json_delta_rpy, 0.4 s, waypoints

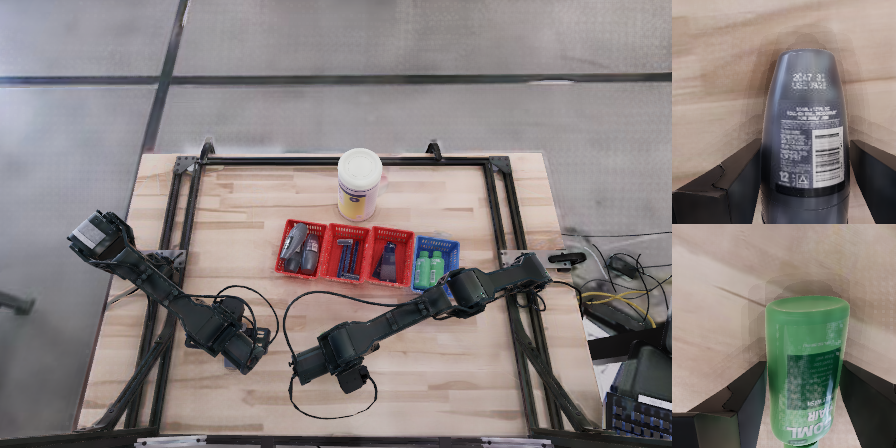R -185 21 21, 5 13 -99, -41 91 10, 37. L -159 260 22, 0 0 -100, -10 -100 0, 44. Camera -302 3 1050, 41 1 -91, 0 -100 -1

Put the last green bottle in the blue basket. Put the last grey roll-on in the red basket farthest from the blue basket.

{"right": {"position": {"x": 0.2, "y": -0.1, "z": 11.0}, "rotation": {"roll": 1.4, "pitch": 0.6, "yaw": 0.0}, "grip": 0.29}, "left": {"position": {"x": -0.5, "y": -0.2, "z": 10.7}, "rotation": {"roll": 0.1, "pitch": -0.5, "yaw": -0.1}, "grip": 0.37}}
